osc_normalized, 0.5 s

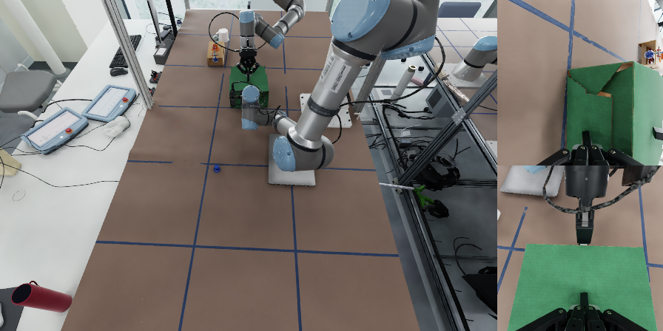R 428 -109 129, -3 34 -94, 100 7 0, 0. L 419 -9 57, 4 -69 -72, 5 -72 69, 0. Camera 378 1109 1013, 2 -58 -82, -100 -4 -1

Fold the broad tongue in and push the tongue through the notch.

[0.000, 0.000, 0.000, 0.000, 0.000, 0.000, 1.00, -0.001, -0.012, 0.014, 0.000, 0.000, 0.000, 1.00]
